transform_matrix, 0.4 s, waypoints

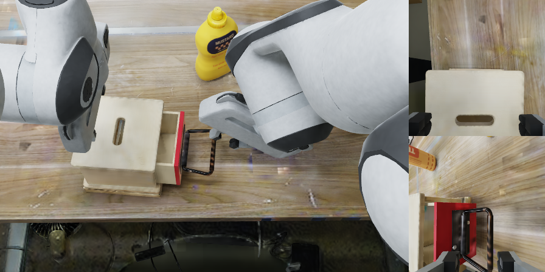R 407 -43 119, 7 64 -76, -8 -76 -64, 35. L 428 184 192, 0 0 -100, 100 -10 0, 78. Camera 9 6 892, 46 -1 -89, -2 -100 0
right matrix: 0.994 -0.077 0.074 0.407 -0.106 -0.761 0.640 -0.043 0.007 -0.644 -0.765 0.119; gripper: 0.035
left matrix: 0.096 0.995 0.000 0.428 0.995 -0.096 0.000 0.184 0.000 0.000 -1.000 0.192; gripper: 0.078

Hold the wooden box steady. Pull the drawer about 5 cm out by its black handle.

right matrix: 0.995 -0.079 0.068 0.405 -0.105 -0.763 0.638 -0.042 0.001 -0.642 -0.767 0.133; gripper: 0.036
left matrix: 0.098 0.995 -0.006 0.427 0.995 -0.098 -0.007 0.183 -0.007 -0.005 -1.000 0.201
